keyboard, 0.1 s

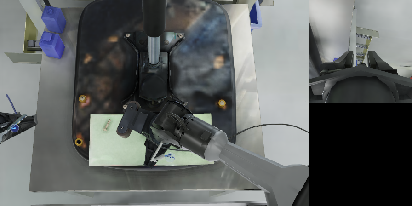R 10 838 181, -10 99 9, -41 5 -91, 24. L -337 789 211, -10 87 48, -98 -1 -19, 23. Camera 919, 0 95 30, 100 0 0

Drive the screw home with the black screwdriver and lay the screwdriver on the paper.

R> z15
